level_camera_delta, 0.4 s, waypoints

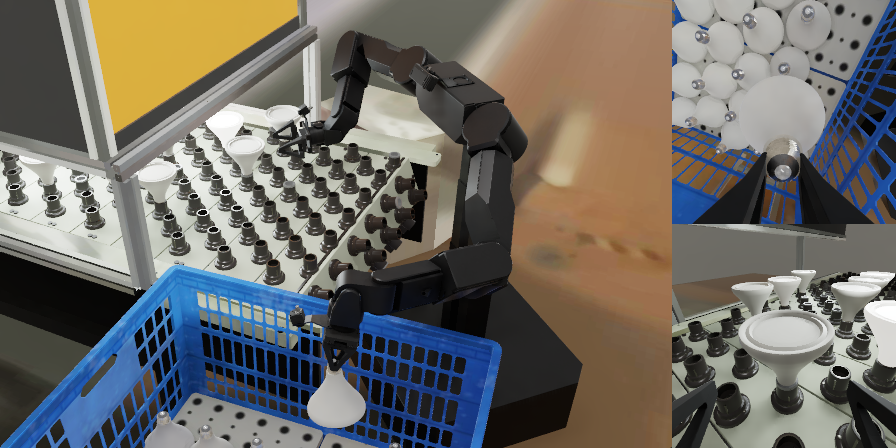R -172 1014 1921, -96 9 -25, -24 2 97, 98. L -2 1035 1021, -17 97 -17, 5 18 98, 23. Camera 1156, 0 56 83, 100 0 0

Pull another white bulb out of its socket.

R487526499502500500501 L508503504512496502494
